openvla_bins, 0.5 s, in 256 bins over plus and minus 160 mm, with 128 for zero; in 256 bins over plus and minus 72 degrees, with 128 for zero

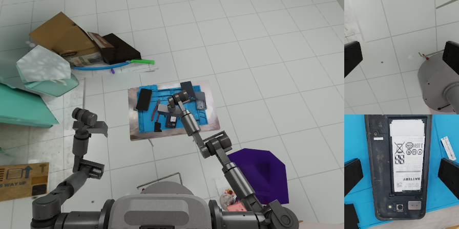R 1 15 1418, 2 26 97, 98 16 -6, 87. L -453 128 1300, 0 42 91, 100 1 -1, 94. Camera 1316, 0 -42 -91

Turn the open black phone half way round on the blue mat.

128 131 134 128 128 128 221 128 128 128 128 128 128 255
